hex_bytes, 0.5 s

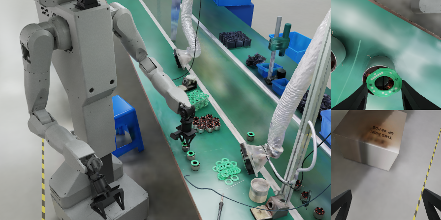R -212 1161 953, 47 59 -65, -71 -18 -68, 89. L 113 1263 1527, -2 100 1, -67 -1 74, 41. Base. Camera 1317, 0 56 83, 100 0 0

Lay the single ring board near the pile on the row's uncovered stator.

80080080080080080002F7FA7E67F380D7FF7FCA4D800800800
